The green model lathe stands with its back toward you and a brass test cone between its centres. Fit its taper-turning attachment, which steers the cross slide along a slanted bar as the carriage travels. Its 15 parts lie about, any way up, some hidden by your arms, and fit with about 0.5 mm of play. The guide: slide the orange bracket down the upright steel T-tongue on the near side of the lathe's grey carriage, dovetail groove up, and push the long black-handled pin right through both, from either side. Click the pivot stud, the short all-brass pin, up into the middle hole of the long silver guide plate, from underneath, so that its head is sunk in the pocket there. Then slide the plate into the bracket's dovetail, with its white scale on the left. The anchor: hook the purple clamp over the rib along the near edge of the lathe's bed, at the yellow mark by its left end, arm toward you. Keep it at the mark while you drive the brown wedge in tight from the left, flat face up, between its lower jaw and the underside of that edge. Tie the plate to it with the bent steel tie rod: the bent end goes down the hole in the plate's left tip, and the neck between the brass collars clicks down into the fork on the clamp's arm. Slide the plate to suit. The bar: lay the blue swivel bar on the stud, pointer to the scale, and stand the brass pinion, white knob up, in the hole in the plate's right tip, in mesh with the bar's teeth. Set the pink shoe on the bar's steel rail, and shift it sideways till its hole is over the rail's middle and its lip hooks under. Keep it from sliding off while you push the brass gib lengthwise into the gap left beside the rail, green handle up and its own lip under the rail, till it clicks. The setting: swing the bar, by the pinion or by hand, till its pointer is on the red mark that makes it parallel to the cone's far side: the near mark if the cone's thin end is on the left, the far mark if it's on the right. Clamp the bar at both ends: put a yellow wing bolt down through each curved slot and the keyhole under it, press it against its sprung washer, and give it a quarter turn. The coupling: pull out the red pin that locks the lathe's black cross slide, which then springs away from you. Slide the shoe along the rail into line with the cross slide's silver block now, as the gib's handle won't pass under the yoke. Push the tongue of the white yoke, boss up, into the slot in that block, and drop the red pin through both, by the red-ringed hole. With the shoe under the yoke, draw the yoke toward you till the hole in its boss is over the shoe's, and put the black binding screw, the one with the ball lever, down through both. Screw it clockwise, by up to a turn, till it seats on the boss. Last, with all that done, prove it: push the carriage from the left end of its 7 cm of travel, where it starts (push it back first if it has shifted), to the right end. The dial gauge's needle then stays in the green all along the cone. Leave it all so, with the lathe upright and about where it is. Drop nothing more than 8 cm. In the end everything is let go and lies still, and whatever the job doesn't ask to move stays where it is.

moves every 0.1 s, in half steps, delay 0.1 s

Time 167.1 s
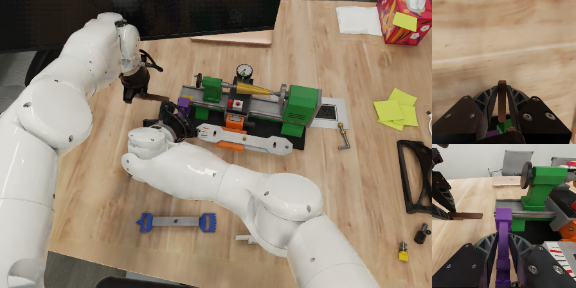C562 R475685369517560578598499479016e530626283 L448687391504599516522483596015e438596308

R500496502
R503496508
R503494510
R501494506
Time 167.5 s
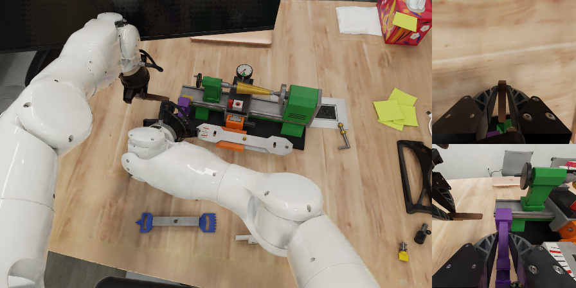C562 R475685370517560578598499479016e530626283 L448687391504599516522483596015e438596308

R499496504
R499496506
R499496508
R497496508
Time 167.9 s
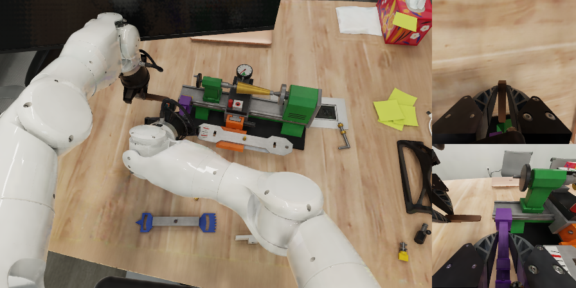C562 R476685371518560578598499479016e530625284 L448687391504599516522483596015e438596308

R497496508
R497496508
R497498504
R497498504
